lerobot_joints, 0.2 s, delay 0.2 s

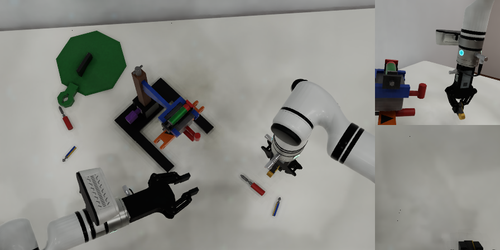R joints 44 96 -130 -76 52 86 97, 307 -220 47, -2 -9 -100, -75 -66 8, 12. L joints -22 -92 165 74 -24 33 -22, 265 -17 132, 33 -88 -35, -91 -39 13, 26. Camera 111 -3 1038, 29 -3 -96, -9 -100 0
{"right_j1.pos": 43.7, "right_j2.pos": 96.0, "right_j3.pos": -129.6, "right_j4.pos": -76.4, "right_j5.pos": 51.8, "right_j6.pos": 85.5, "right_j7.pos": 97.5, "right_grip.pos": 19, "left_j1.pos": -22.5, "left_j2.pos": -92.2, "left_j3.pos": 165.2, "left_j4.pos": 74.2, "left_j5.pos": -23.9, "left_j6.pos": 33.4, "left_j7.pos": -22.0, "left_grip.pos": 42}

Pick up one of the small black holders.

{"right_j1.pos": 49.7, "right_j2.pos": 100.1, "right_j3.pos": -121.2, "right_j4.pos": -73.8, "right_j5.pos": 56.5, "right_j6.pos": 93.6, "right_j7.pos": 105.2, "right_grip.pos": 0, "left_j1.pos": -20.4, "left_j2.pos": -93.3, "left_j3.pos": 162.4, "left_j4.pos": 73.6, "left_j5.pos": -17.7, "left_j6.pos": 33.8, "left_j7.pos": -25.7, "left_grip.pos": 41}
